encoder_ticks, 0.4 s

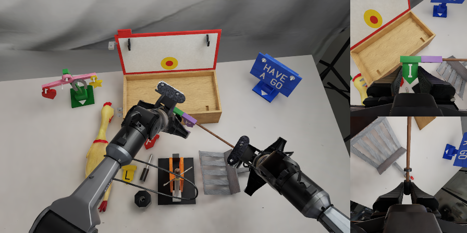R joints 28 82 -56 -19 61 -14, 274 -223 164, 29 -19 -94, 71 -61 34, 14. L joints -32 116 -99 -4 47 9, 434 13 176, 43 -31 -85, -64 -76 -4, 35. Camera 94 30 899, 43 -4 -90, -9 -100 0
2372,2986,1407,1827,2741,1891,14,1681,3370,922,2006,2582,2152,35

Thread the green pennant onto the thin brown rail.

2372,2986,1407,1827,2741,1891,0,1658,3366,930,2021,2577,2122,0
